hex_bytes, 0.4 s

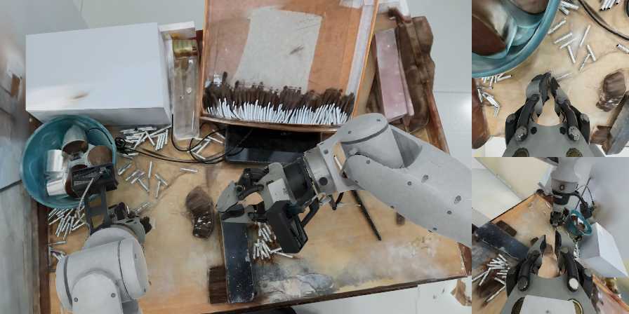R -20 721 92, -91 21 -35, -41 -50 76, 17. L -192 825 92, -11 91 40, 97 0 25, 1. Camera 837, 0 97 24, 100 0 0

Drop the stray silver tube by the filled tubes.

800800800800800800DDC82986A73574C9279C3FFF
